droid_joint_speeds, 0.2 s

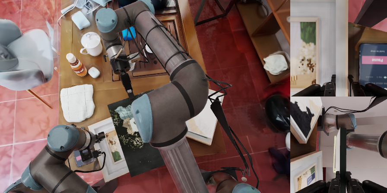R joints 110 -29 40 -19 -83 -87, 419 27 175, -97 -22 -14, -15 1 99, 14. L joints 46 -106 153 -138 -91 -59, 273 218 35, 1 -3 -100, -26 96 -4, 24. Camera 201 0 851, 30 -4 -95, -13 -99 0

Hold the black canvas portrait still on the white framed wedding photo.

[0.00, 0.00, 0.00, 0.00, 0.00, 0.00, 1.00, 0.03, 0.03, -0.03, 0.00, 0.00, 0.02, 1.00]
